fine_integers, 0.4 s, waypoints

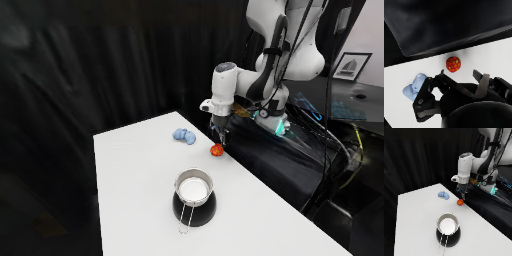R 328 -25 101, -4 -2 -100, 22 98 -3, 84. Camera 713 357 540, -43 -70 -56, -85 53 -2
32800,-2522,10099,-3367,-30846,413,8400

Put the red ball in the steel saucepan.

32099,-3606,10310,-3920,-31130,-10,8371
